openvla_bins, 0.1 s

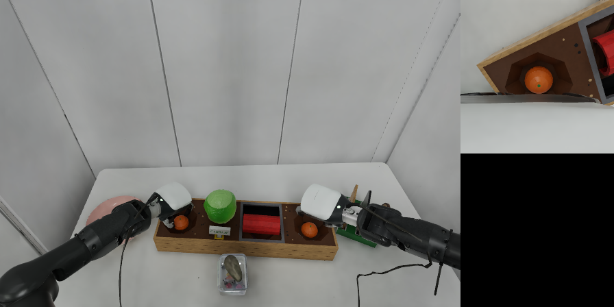R 249 195 833, 4 69 72, -88 -32 35, 57, tips -62 114 176, -56 193 166, -41 122 106, -58 127 97, -85 124 93. L -163 212 898, -10 67 74, 68 -50 54, 44, tips -5 121 187, -5 185 181, 5 124 115, 24 129 113, 45 130 116. Camera 834, -1 -74 -68

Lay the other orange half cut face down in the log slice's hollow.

136 132 120 128 128 128 169 128 128 128 128 128 128 128 128 128 128 128 128 128 128 128 128 128 128 128 128 128 172 128 124 129 128 132 128 128 128 128 128 128 128 128 128 128
